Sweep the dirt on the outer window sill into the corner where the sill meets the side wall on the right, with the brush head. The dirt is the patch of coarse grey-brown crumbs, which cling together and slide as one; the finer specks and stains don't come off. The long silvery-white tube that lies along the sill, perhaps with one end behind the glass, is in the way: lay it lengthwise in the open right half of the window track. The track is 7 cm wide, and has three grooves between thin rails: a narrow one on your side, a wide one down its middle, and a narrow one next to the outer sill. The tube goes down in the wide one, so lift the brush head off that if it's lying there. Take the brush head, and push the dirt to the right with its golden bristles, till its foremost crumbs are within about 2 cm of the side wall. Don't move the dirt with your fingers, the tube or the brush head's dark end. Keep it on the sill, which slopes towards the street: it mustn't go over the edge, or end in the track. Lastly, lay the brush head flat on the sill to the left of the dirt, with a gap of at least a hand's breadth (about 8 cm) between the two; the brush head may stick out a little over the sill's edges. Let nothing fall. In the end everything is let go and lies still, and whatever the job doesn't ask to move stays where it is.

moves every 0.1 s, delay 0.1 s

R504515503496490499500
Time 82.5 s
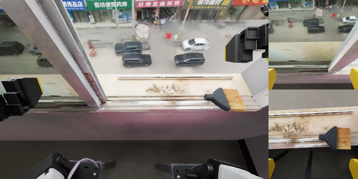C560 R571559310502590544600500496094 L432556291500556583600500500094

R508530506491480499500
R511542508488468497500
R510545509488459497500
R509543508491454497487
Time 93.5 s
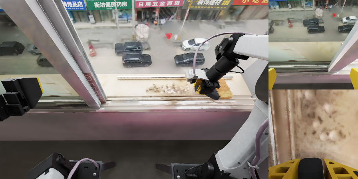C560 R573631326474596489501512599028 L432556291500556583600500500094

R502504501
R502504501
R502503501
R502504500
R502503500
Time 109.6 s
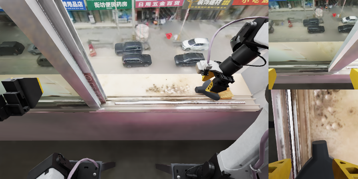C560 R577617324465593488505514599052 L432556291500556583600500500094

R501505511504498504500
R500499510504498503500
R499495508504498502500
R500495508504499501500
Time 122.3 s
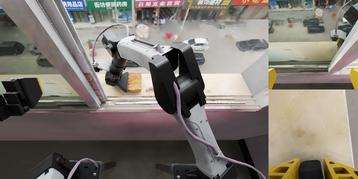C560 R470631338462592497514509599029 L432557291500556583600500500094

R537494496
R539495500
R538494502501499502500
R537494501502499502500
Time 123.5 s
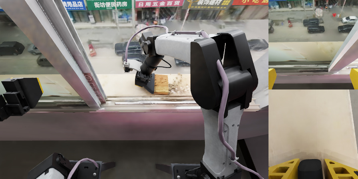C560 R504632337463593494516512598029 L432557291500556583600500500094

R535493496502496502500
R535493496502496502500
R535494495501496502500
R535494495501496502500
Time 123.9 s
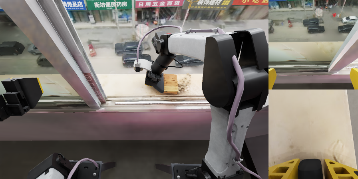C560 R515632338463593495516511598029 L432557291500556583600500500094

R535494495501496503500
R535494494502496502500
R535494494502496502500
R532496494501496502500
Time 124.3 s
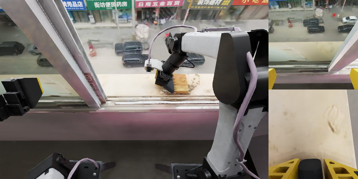C560 R527632338462592495515511598029 L432557291500556583600500500094

R531498495501496501500
R520498495501496501500
R510498495501497501500
R503500495500497501500
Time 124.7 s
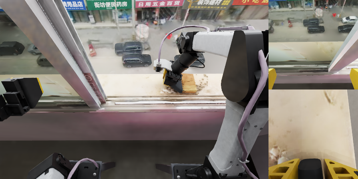C560 R536632338462592495514511598029 L432557291500556583600500500094

R501502495499498500500
R501502495
R501502495
R501502495
R501502495
R501502495
R501502495
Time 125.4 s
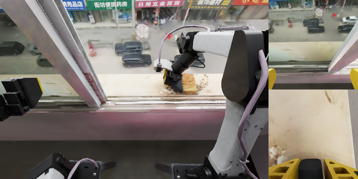C560 R536632338462592495513510599029 L432557291500556583600500500094

R501502495
R501502495
R501502496
R501501497
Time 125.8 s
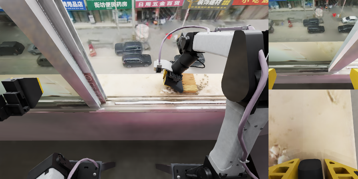C560 R536632338462592495511510599029 L432557291500556583600500500094

R501501497
R501501498
R501500498
R501500498
R501501498
R501500498
R501500498
R501500498
R501501498
R501501498
R513500496499500499500
R525500494499499498500
R535501497
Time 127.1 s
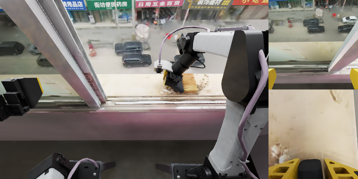C560 R538632337462592493510512599029 L432557291500556583600500500094

R539503502501498499500
R539503503501497499500
R538503504502497499500
R537504506502497499500
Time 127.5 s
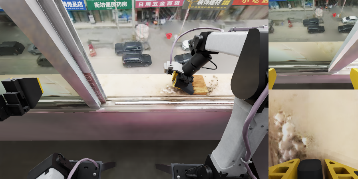C560 R548632335462592492510513599029 L432557291500556583600500500094

R536504506502497499500
R536504507502497499500
R537504507502497499500
R538505506
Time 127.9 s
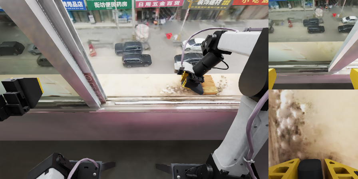C560 R559632335462592491508513599029 L432557291500556583600500500094

R538505506
R538505506
R538505506
R536505506
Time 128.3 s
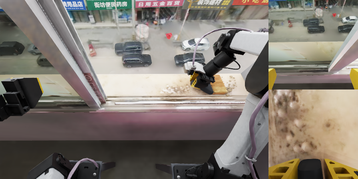C560 R572632335462592491508512599029 L432557291500556583600500500094

R535505506
R524505506
R515506505
R505504505500499500500
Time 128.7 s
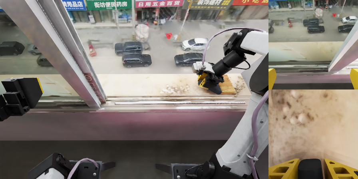C560 R579632335462592492507512599029 L432557291500556583600500500094

R500503505
R500503505
R501504506
R501504506
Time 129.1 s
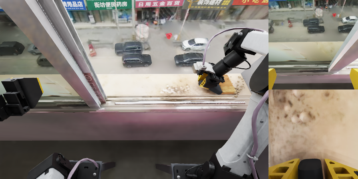C560 R579632335462592491506512599029 L432557291500556583600500500094

R501504506
R502504506
R502504506
R502504506
R502504506
R502504506
R501503505
R501502503
R501502502
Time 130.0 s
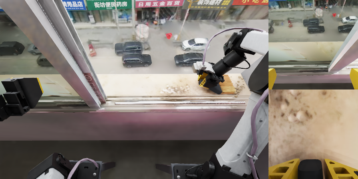C560 R579632335462592491506512599029 L432557291500556583600500500094

R500501502
R500501502
R500501502
R501501502
R501501502
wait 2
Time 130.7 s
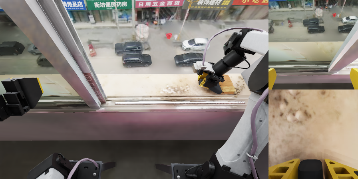C560 R580632336462592492506512599029 L432557291500556583600500500094

hold
R500501500501501500472
R500501500501501500472
R499501500500501500474
R499501499500501501474
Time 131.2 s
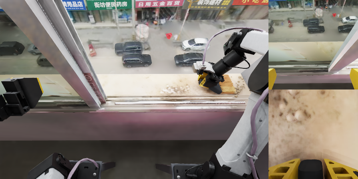C560 R580632336462592492506512599028 L432557291500556583600500500094

R499501500500501500474
R492488500501501501490
R485475500
R485465489501502502490
R486456481501503502490
R495457465501503501490
R504466452500502499490
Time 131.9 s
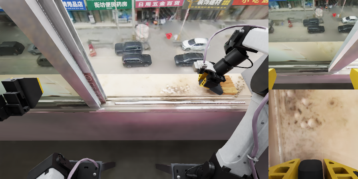C560 R577626331460591489507515599028 L432557291500556583600500500094

R508476444498502501490
R511481442497502501490
R509486446497501501490
R507488450498500501490
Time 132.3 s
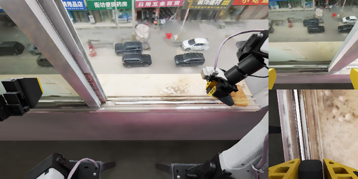C560 R580620313457589486512521597028 L432557291500556583600500500094

R504499467
R502509482501498500490
R499508492502497500490
R498502494
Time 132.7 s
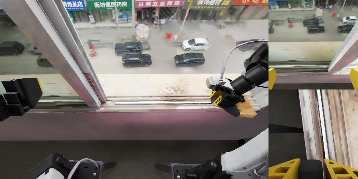C560 R581622306456588485512523597028 L432557291500556583600500500094

R498500494
R499500494
R498500494
R498500494
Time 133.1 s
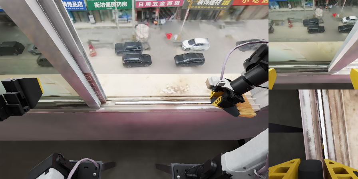C560 R581622306456588485511522597028 L432557291500556583600500500094

R498500494
R499500494
R498500494
R499499496
R500498497
R500498497
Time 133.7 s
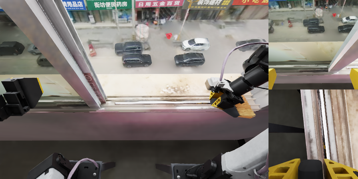C560 R581623306455588484510523597028 L432557291500556583600500500094

R500498497
R500498497
R500498497
R500498497
R501497498
R501496499
R501496500
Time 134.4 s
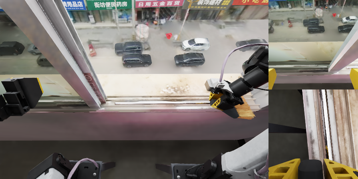C560 R580623305455588483510523597028 L432557291500556583600500500094

R501496500
R501496501
R502496502
R502496502502501498490
R502496502
R502496502
R501496501
R501496500
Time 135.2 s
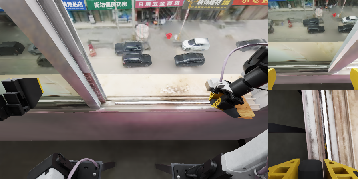C560 R581623305455588484510522597028 L432557291500556583600500500094

R501496500
R501496500
R501496501
R501496501
R501497501
R501497500
R501498500
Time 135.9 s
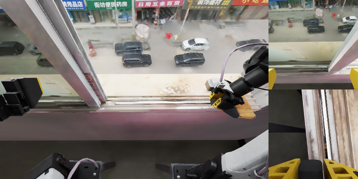C560 R581623305456588485510522597028 L432557291500556583600500500094

R501498500
hold
hold
R499508498498501501490
R497518495496501501490
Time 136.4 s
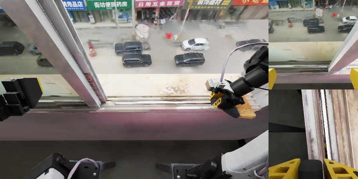C560 R581623305456589485510521597028 L432557291500556583600500500094

R497516502498501501490
R498511509499501502490
R497508511498501502490
R496506512497501503490
